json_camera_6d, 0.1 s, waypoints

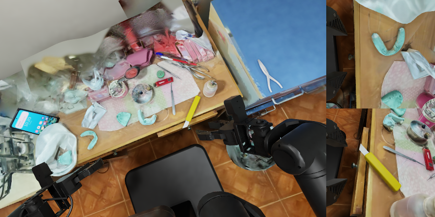R 163 81 718, -46 3 89, 81 -40 43, 64. L -282 228 754, 33 -25 91, 83 -39 -40, 71. Camera 769, -16 -17 -97
{"right": {"position": [0.163, 0.081, 0.718], "rotation": [-0.366, -0.917, -0.158, 0.809, -0.397, 0.434], "gripper": 0.064}, "left": {"position": [-0.282, 0.228, 0.754], "rotation": [-0.456, -0.887, -0.077, 0.828, -0.391, -0.403], "gripper": 0.071}}

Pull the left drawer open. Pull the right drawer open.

{"right": {"position": [0.159, 0.090, 0.731], "rotation": [-0.339, -0.928, -0.157, 0.827, -0.373, 0.420], "gripper": 0.063}, "left": {"position": [-0.273, 0.232, 0.765], "rotation": [-0.438, -0.896, -0.075, 0.835, -0.374, -0.404], "gripper": 0.071}}
